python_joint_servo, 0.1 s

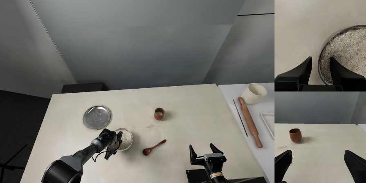R joints 3 0 -1 1 23 2, 175 -290 171, 96 2 -27, 1 -100 -2, 100. L joints -24 93 -47 0 43 -90, 242 157 45, 8 -3 -100, 85 -51 9, 33. Camera -45 33 914, 63 -2 -78, -6 -100 -2
right.servo_j([0.053, -0.006, -0.015, 0.019, 0.396, 0.034])
right.gripper.move(0.100)
left.servo_j([-0.411, 1.628, -0.822, 0.008, 0.756, -1.572])
left.gripper.move(0.033)

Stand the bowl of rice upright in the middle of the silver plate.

left.servo_j([-0.409, 1.642, -0.812, 0.007, 0.733, -1.575])
left.gripper.move(0.034)
